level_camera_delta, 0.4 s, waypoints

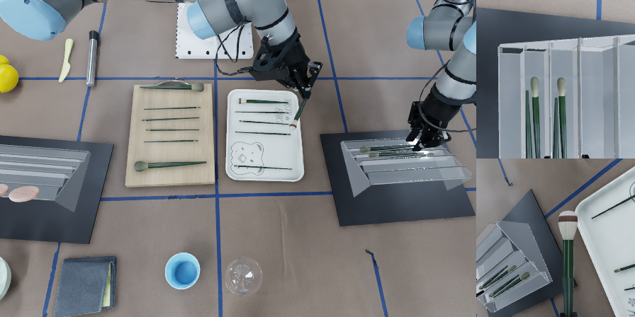R 206 624 463, 52 82 -25, -74 57 35, 8. L 506 691 366, 2 96 -26, 9 -26 -96, 32. Camera 808, 5 91 41, 100 -6 0

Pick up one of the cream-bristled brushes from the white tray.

R501500501500500500492 L480501499503513501500
